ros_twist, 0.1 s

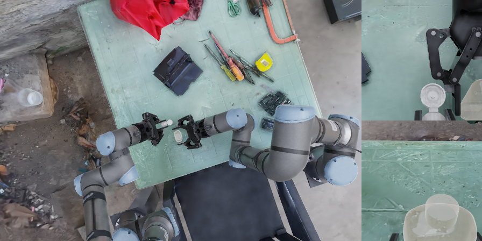R 315 119 37, 0 82 -58, 100 -1 0, 64. L 382 152 98, 0 -65 -76, -100 0 0, 23. Camera 382 38 1694, -1 3 -100, -32 -95 -2

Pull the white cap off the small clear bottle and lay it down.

right_twist: {linear: {x: 0.000, y: -0.021, z: 0.012}, angular: {x: 0.00, y: 0.00, z: 0.00}}
right_gripper: {position: 0.064}
left_twist: {linear: {x: 0.021, y: 0.015, z: -0.054}, angular: {x: 0.00, y: 0.00, z: 0.00}}
left_gripper: {position: 0.000}
